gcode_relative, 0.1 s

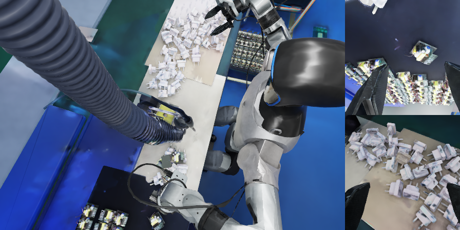R 224 -354 173, 69 41 -59, 46 -88 -7, 82. L 202 326 110, 16 26 -95, -96 25 -9, 56. Camera 194 236 758, 10 -30 -95, -95 -30 0

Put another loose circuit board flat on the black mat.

T2 G91 G1 X-0.2 Y-7.9 Z0.5 A0.5 B-0.3 C-4.1 S62.7
